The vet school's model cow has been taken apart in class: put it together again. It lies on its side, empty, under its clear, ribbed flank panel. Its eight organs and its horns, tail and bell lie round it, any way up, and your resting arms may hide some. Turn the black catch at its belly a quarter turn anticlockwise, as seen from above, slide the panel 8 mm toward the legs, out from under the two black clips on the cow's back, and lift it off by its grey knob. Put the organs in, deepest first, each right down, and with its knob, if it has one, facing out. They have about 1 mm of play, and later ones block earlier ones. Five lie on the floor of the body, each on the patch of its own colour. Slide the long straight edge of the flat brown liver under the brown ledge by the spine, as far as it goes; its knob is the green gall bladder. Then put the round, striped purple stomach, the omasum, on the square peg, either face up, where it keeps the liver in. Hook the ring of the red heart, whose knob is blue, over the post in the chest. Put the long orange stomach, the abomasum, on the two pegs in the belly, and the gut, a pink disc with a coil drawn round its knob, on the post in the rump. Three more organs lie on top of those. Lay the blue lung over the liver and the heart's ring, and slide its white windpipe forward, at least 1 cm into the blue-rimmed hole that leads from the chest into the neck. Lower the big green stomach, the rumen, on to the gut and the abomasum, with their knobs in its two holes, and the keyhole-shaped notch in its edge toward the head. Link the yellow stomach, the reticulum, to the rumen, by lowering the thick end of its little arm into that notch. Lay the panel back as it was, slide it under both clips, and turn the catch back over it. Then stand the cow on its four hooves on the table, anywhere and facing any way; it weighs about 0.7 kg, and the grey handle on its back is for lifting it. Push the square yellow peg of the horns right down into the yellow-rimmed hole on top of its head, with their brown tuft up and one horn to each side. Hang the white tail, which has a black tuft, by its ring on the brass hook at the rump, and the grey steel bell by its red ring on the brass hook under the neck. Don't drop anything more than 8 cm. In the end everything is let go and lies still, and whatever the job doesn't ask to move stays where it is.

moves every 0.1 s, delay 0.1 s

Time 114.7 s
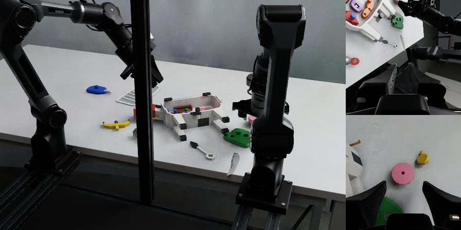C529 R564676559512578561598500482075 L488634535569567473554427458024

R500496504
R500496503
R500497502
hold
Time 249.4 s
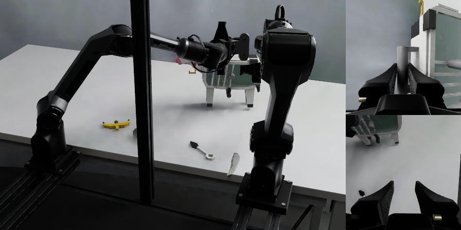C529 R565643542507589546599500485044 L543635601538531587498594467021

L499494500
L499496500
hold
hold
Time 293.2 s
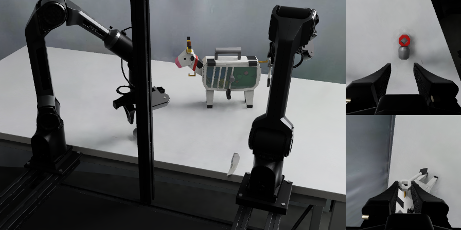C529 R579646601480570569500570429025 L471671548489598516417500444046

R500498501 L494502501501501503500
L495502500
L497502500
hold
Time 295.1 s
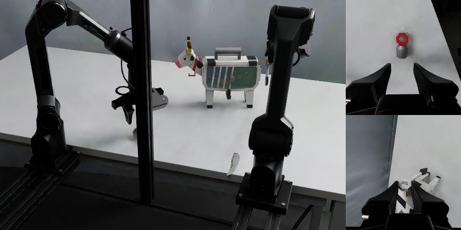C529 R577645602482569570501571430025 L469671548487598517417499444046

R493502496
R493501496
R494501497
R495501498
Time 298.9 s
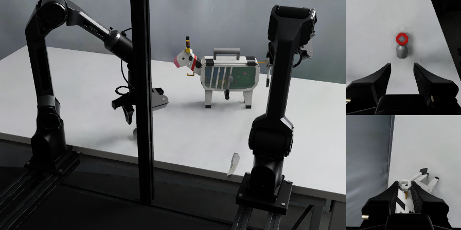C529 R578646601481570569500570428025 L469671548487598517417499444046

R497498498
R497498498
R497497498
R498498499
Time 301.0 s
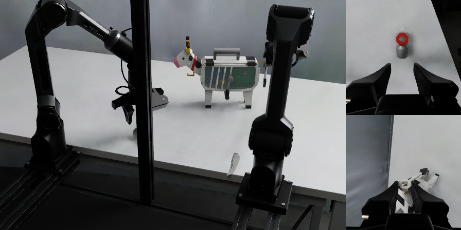C529 R574646600481570569499570429025 L469671548487598517417499444046

hold
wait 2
R498501500
R495501500
R494503499
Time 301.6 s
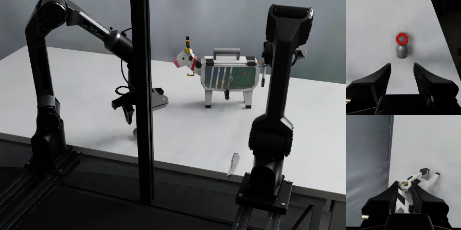C529 R573646600481570569498570429025 L469671548487598517417499444046

R495504499
R496506500
R497506500
R498504501
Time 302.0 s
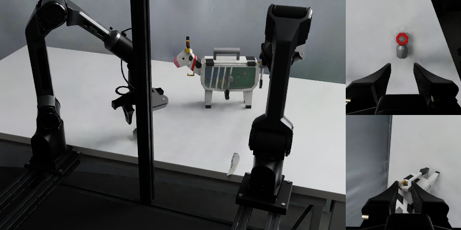C529 R572647599481570569498570429025 L469671548487598517417499444046

R499503500
R500502500
R500502500
R500502500
R500502500
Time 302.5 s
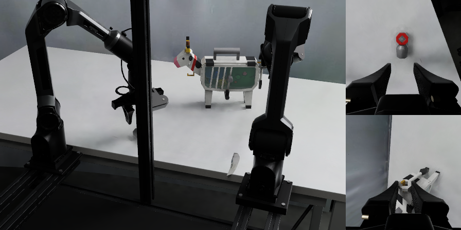C529 R571647599481570569498570429025 L469671548487598517417499444046

hold
hold
hold
hold
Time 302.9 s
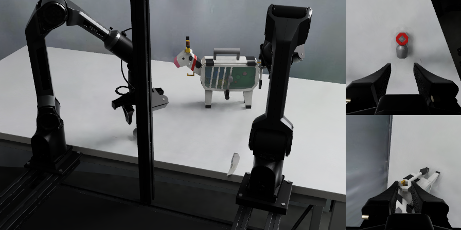C529 R571647599481570569499570429025 L469671548487598517417499444046

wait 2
R500501500500501500514 L502510497
R500501500500501500506 L504519495
L504518495
R500495495 L506518497
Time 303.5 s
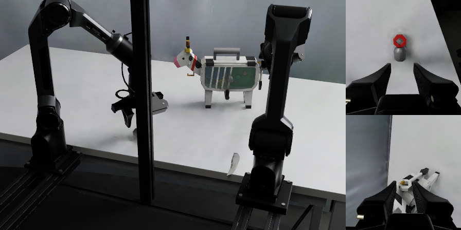C529 R572647599482570569499570429032 L469675547485597517417497444046

R501491491 L505517498
R502488489 L505517499
R501487489 L504513500
R502489489 L504509501
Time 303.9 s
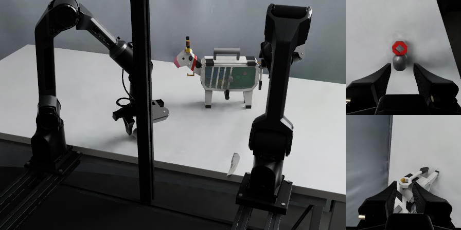C529 R572646598483569570498571430031 L469680546485597517417497444046

R502491489 L503507501
R502491489 L502506501
R501491490 L501506501
R501491490 L501505502
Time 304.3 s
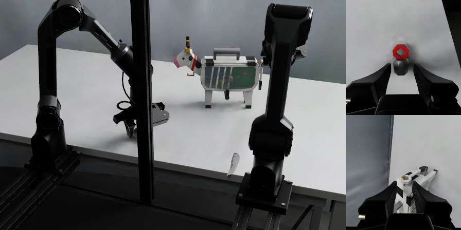C529 R572643595482569570498571430031 L469683546485597517417498444046

R501493491 L502504502
R501495493 L502502502
R500497495 L502501501
R500497496 L502501501
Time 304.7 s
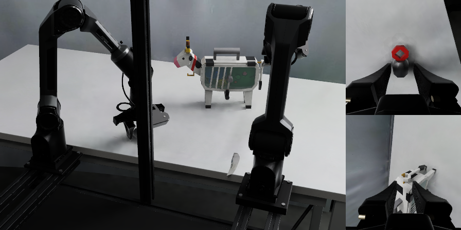C529 R572642594482569570498571430031 L469684546486597518417498445046

R500497496 L502501501
R500498497 L502501501
R500499498
hold
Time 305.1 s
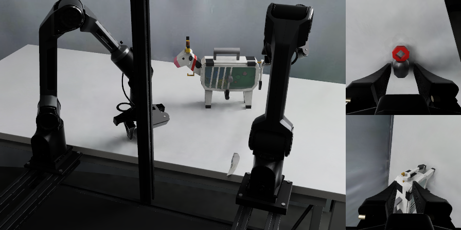C529 R572641593482569570499571429031 L470684546486597518417498445046

hold
hold
hold
L500500500500501500460
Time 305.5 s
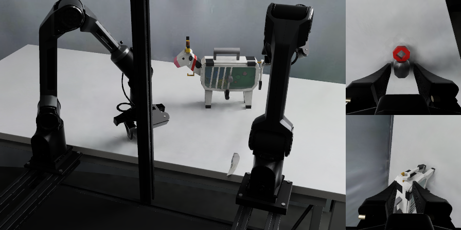C529 R572641593482569570499571429031 L470684546487598517417498445046

L500500500500501500460
L500500500500500500470
L500500500500500500473
L500500500500500500473
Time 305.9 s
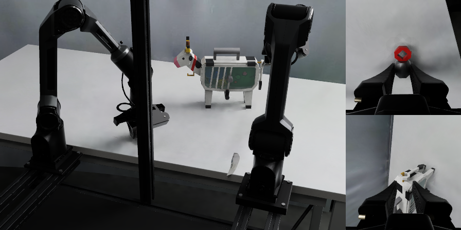C529 R572641593482570569499570429031 L470684546487598518417498445028

L500500500500500500472
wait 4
L500486501
L500472502500499498490
L504474510502495492490
L508482518503491485490
L510491522503488481490
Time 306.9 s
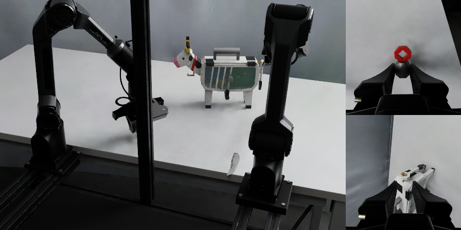C529 R572641593482570569499570429031 L469679548490598518418502443028

L511496523503488479490
L510497521503488478490
L510497520502488477490
L510496517500489477490
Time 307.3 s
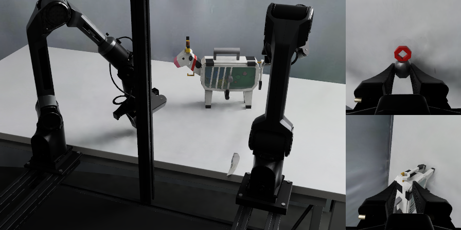C529 R572641593482570569499570429031 L471679555507597521429520432028

L510495515499489476490
L510494511498490476490
L511493509497490476490
L514490507496490476490
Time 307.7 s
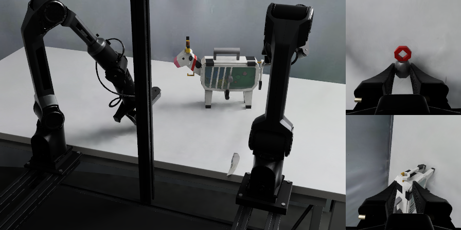C529 R572641593482570569499570429031 L472680560527594522445534423028

L516488507495491476490
L520486508494492476490
L523485509493492476490
L528483513492493476490
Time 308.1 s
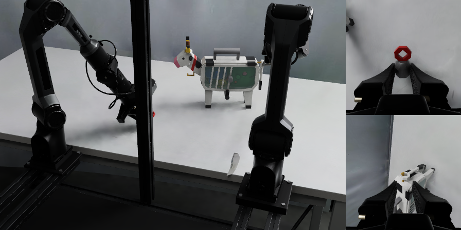C529 R572641593482570569499570429031 L476678563547586521463540416028

L531483516491494477490
L535483522491495477490
L539481528492496477490
L532483524495497482490
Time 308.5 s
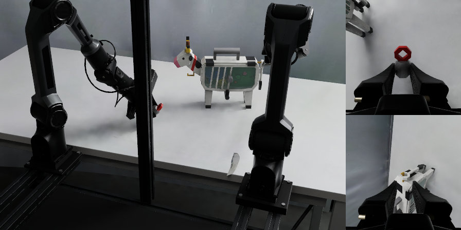C529 R572641593482570569499570429031 L484675568564575517479538410028

L531483525494497482490
L532483529492497481490
L526485524494498484490
L524484525493499483490
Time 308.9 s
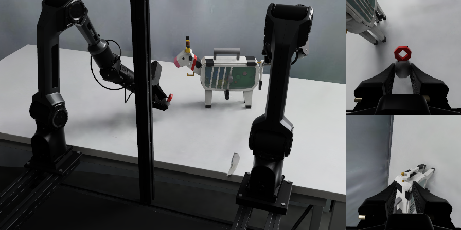C529 R572641593482570569499570429031 L493673576576564514489533406028

L524484529491499482490
L524483533489499479490
L522483534488500478490
L516484532487501478490
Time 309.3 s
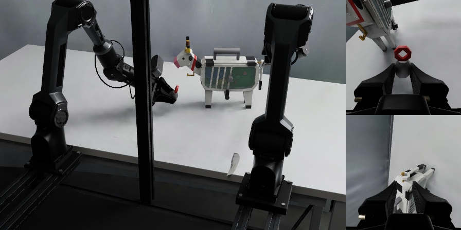C529 R572641593482570569499570429031 L499671585586551509496524403028

L511485530486502478490
L507486528486502479490
L505487524487503481490
L504488517491503486490
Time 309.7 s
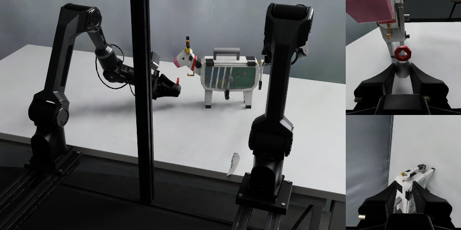C529 R572641593482570569499570429031 L501670595595532502499507400028

L509487510495502491490
L512487505498501494490
L514488504500501496490
L515488502501501496490
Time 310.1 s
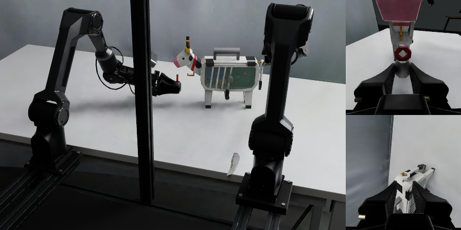C529 R572641593482570569499570429031 L502669599597525499499500400028

L515488502501500496490
L514488503501500497490
L514488504500499497490
L511490505
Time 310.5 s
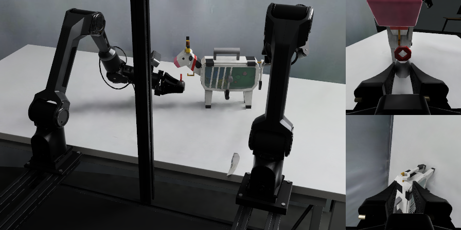C529 R572641593482570569499570429031 L505668598597523498497500400028

L508492505
L505492505
L505492505
L505492505
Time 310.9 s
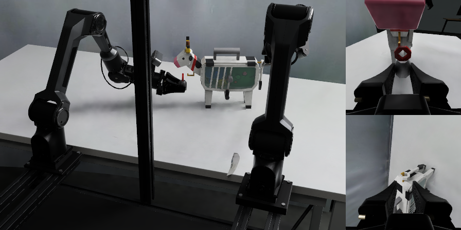C529 R572641593482570569499570429031 L507668598597523498498499400028

L504493504
L502495502
L501497501
L501498501
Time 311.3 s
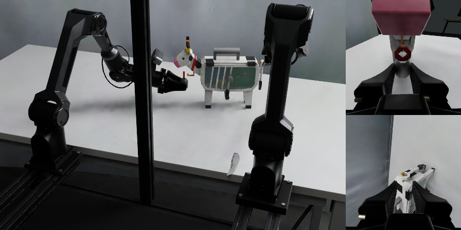C529 R572641593482570569499570429031 L508667599598522499499500400028

L501498500
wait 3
L502499500
L505498500
L505498501
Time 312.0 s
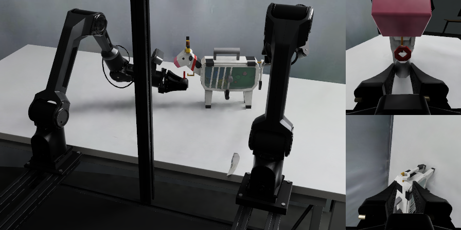C529 R572641593482570569499570429031 L508666599598522499499500400028

L503499501
hold
hold
hold
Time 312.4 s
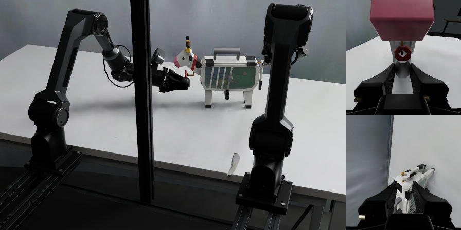C529 R572641593482570569499570429031 L509666599598522499499500400028

L502501500
L503501501
L506501500
L507501500
L507502499
L505502499
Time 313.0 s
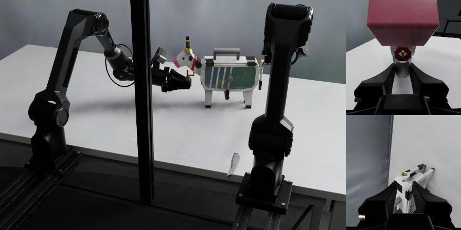C529 R572641593482570569499570429031 L511665599598522499499501400028

L502502499
L501502499
L501502499
L501502499
L501502499
L500502499
hold
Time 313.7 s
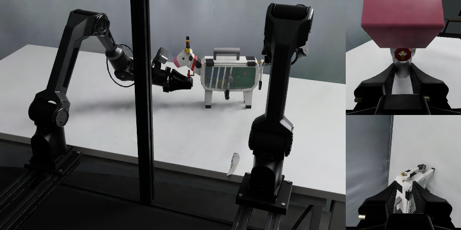C529 R572641593482570569499570429031 L512666599598522499499500400028

hold
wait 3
L502501500
L505502500
L505504500
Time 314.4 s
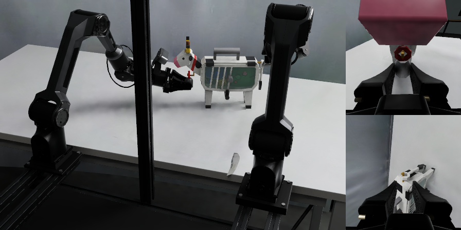C529 R572641593482570569499570429031 L512666599598522499499500400028

L505506500
L503505500
L502503500
hold
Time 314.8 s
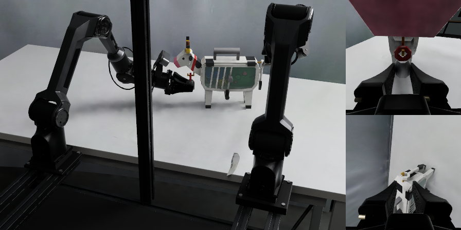C529 R572641593482570569499570429031 L513668599598522499499498400028

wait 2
L501500500502501500514
L500500500501501500510
L500500500501501500507
hold
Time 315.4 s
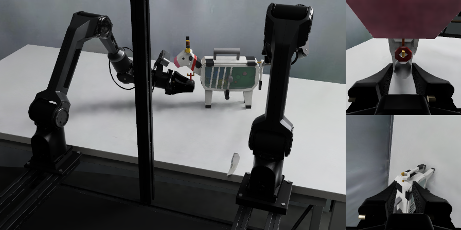C529 R572641593482570569499570429031 L514668599598521499499500400038

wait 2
L488499499
L477496500
L468493500
L466489501
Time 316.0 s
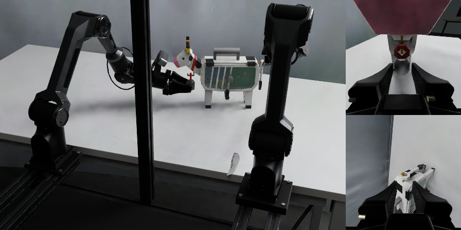C529 R572641593482570569499570429031 L510668599598521498498500400038

L471487500
L481490498
L484491497
L485492497
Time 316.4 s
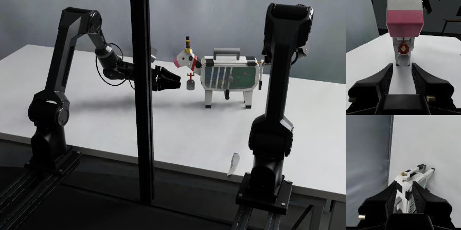C529 R572641593482570569499570429031 L502664600598521498498502400038

L486492497
L487493498
L489494498
L489495497
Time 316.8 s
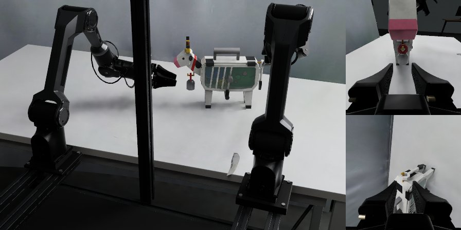C529 R572641593482570569499570429031 L498662600598521498497502400038

L490495497
L490494497
L492495498
L494497498
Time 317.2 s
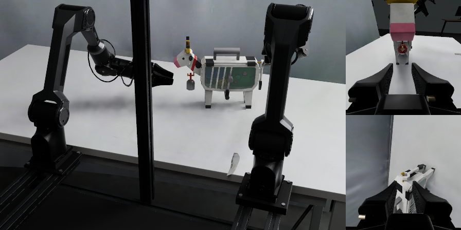C529 R572641593482570569499570429031 L496661600598521498497502400038

L496498498
L497499497
L497499497
L497499498
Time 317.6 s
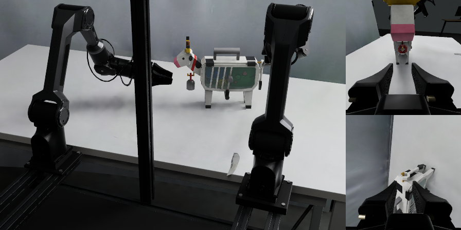C529 R572641593482570569499570429031 L495661600598521497497502400038

L498499499
hold
hold
hold
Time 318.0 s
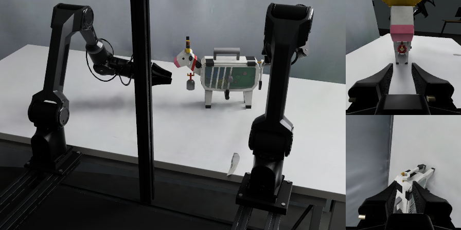C529 R572641593482570569499570429031 L495660599598521498497501400038

hold
hold
hold
hold
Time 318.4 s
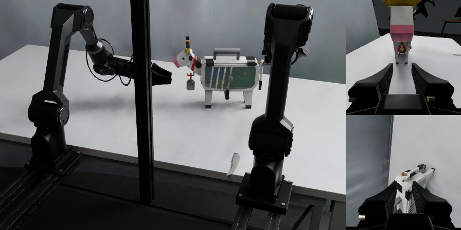C529 R572641593482570569499570429031 L495660599598521498498501400038

hold
hold
hold
hold
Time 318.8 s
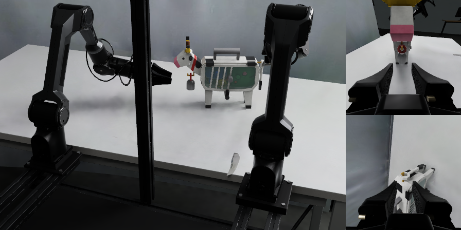C529 R572641593482570569499570429031 L495660599598521498498501400038

hold
hold
hold
hold
